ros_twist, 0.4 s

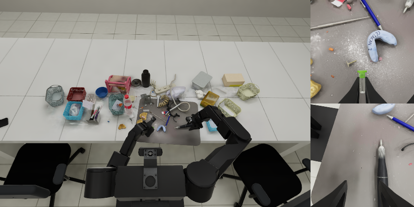R 440 -286 83, -9 50 -86, 99 17 0, 45. L 439 -9 55, 42 -44 -79, -74 -67 -2, 8. Camera -140 4 1212, 57 -3 -82, -2 -100 3

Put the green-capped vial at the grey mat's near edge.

right_twist: {linear: {x: 0.000, y: 0.000, z: 0.000}, angular: {x: 0.00, y: 0.00, z: 0.00}}
right_gripper: {position: 0.046}
left_twist: {linear: {x: -0.063, y: -0.136, z: -0.009}, angular: {x: 0.00, y: 0.00, z: -0.31}}
left_gripper: {position: 0.000}
